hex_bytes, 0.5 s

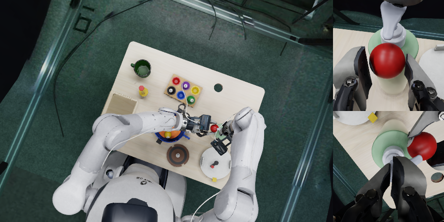R 265 1279 3, -19 97 -17, -64 1 77, 0. L 225 1327 25, 95 26 -16, -17 0 -99, 40. Camera 1535, 0 100 8, 100 0 0

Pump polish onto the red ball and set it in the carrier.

7F6809827800800800FFF806801802800800800FFF
